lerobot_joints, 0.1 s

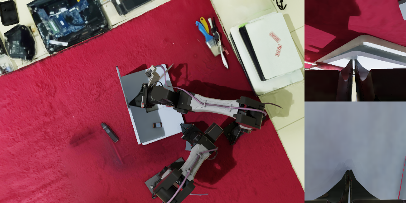R joints 42 101 70 4 -3 77, 360 164 182, 63 63 -45, -17 -45 -88, 0. L joints -77 83 39 -41 -25 89, 153 27 38, 43 2 -90, -25 96 -10, 2. Camera 188 153 1461, 10 -5 -99, -56 -83 -1
{"right_j1.pos": 42.0, "right_j2.pos": 101.0, "right_j3.pos": 69.9, "right_j4.pos": 4.4, "right_j5.pos": -2.7, "right_j6.pos": 77.4, "right_grip.pos": 0, "left_j1.pos": -76.7, "left_j2.pos": 82.8, "left_j3.pos": 39.1, "left_j4.pos": -41.4, "left_j5.pos": -25.0, "left_j6.pos": 88.8, "left_grip.pos": 3}

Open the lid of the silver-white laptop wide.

{"right_j1.pos": 42.8, "right_j2.pos": 100.5, "right_j3.pos": 71.1, "right_j4.pos": 5.0, "right_j5.pos": -3.4, "right_j6.pos": 78.2, "right_grip.pos": 0, "left_j1.pos": -76.2, "left_j2.pos": 83.4, "left_j3.pos": 38.4, "left_j4.pos": -41.5, "left_j5.pos": -21.2, "left_j6.pos": 88.5, "left_grip.pos": 1}
